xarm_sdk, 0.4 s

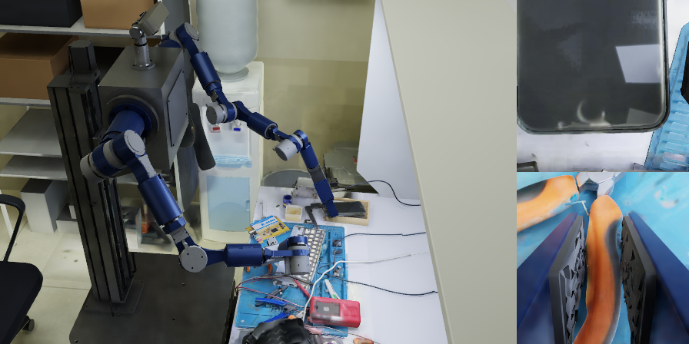R 384 -194 20, -30 57 -77, 89 46 -1, 15. L 575 63 51, 37 10 -93, 26 -96 0, 83. Camera 491 -1561 1288, -8 82 -56, 100 10 0
right.set_servo_cartesian([384.5, -194.1, 20.4, -179.6, -39.9, 117.4])
right.set_gripper_position(143)
left.set_servo_cartesian([574.7, 63.4, 50.7, -180.0, -22.3, 15.2])
left.set_gripper_position(821)

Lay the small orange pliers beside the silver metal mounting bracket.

right.set_servo_cartesian([384.2, -194.0, 27.8, -179.6, -39.8, 117.4])
right.set_gripper_position(0)
left.set_servo_cartesian([552.8, 60.2, 84.0, -180.4, -24.0, 2.7])
left.set_gripper_position(810)
